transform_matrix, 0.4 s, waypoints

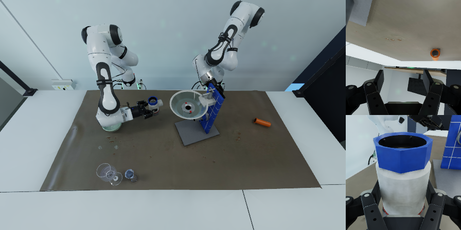R 445 -135 152, -48 86 -17, 88 48 -1, 66. L 390 337 155, 64 55 -53, -72 67 -17, 69. Camera 1044 -33 878, -59 3 -81, 2 100 2
right matrix: -0.070 0.877 -0.475 0.445 0.154 0.480 0.863 -0.135 0.986 -0.013 -0.169 0.152; gripper: 0.066
left matrix: -0.264 -0.723 0.638 0.390 -0.493 0.670 0.554 0.337 -0.829 -0.168 -0.534 0.155; gripper: 0.069

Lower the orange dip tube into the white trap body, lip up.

right matrix: -0.094 0.887 -0.452 0.429 0.177 0.462 0.869 -0.120 0.980 0.002 -0.200 0.147; gripper: 0.026
left matrix: -0.288 -0.764 0.577 0.406 -0.514 0.632 0.580 0.399 -0.808 -0.129 -0.575 0.146; gripper: 0.068
